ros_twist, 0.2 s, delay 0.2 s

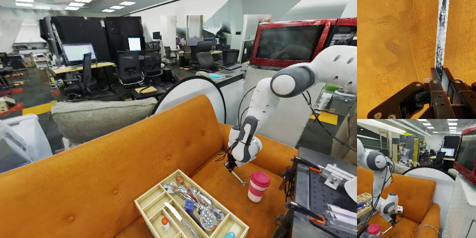R 477 -148 104, -2 0 -100, 44 90 -1, 11. Camera 324 594 907, 55 -68 -50, -79 -61 -3

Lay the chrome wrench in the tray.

twist: {linear: {x: 0.001, y: 0.002, z: -0.003}, angular: {x: 0.00, y: 0.00, z: 0.03}}
gripper: {position: 0.000}
